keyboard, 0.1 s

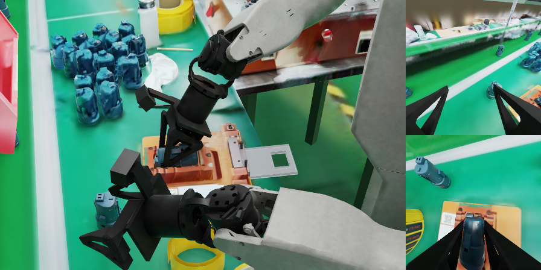R -66 703 710, -49 83 -28, -21 20 96, 39. L -144 613 494, -88 37 31, 34 0 94, 89. Camera 755, 0 68 73, 100 0 0

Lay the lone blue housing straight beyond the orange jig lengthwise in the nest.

R> s1 z15
